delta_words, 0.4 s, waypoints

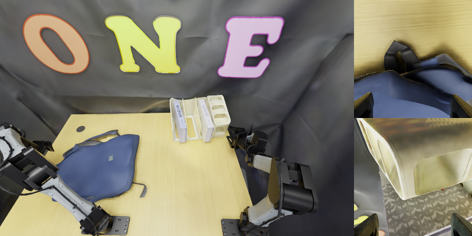R 308 678 507, -41 27 87, -1 95 -30, 66. L -674 699 360, 5 99 12, 4 -12 99, 71. Camera 816, 0 74 67, 100 0 0

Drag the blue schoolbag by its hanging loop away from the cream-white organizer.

R right 0 tipaway 0 close 1 L left 2 up 11 near 1 tipaway 1 tipleft 1 open 1
